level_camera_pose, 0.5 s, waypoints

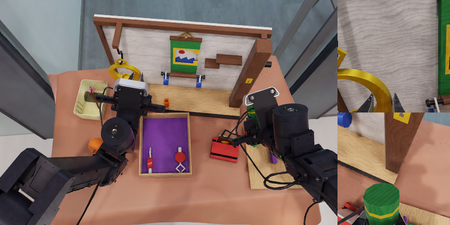R 208 662 241, -15 74 66, 95 -7 29, 26. L -87 632 347, 13 0 99, 98 16 -13, 17. Camera 813, -1 93 37, 100 1 0
R552665310485574566595493529026 L478658337513500599598516487017

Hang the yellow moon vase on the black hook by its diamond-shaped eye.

R552666310486574566595492529000 L478661337513500599598516487000
